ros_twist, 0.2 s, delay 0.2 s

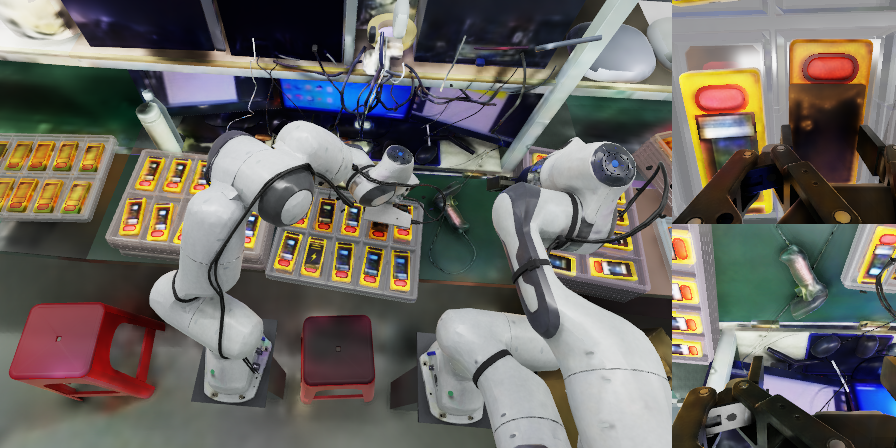R 346 -354 392, 45 1 -89, -2 100 0, 88. L 430 -88 43, 0 0 -100, 12 99 0, 53. Camera -186 32 1152, 47 2 -88, 8 -100 2

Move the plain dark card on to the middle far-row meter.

right_twist: {linear: {x: 0.000, y: 0.000, z: 0.000}, angular: {x: 0.00, y: 0.00, z: 0.00}}
right_gripper: {position: 0.088}
left_twist: {linear: {x: -0.001, y: 0.002, z: 0.003}, angular: {x: 0.00, y: 0.00, z: 0.00}}
left_gripper: {position: 0.050}
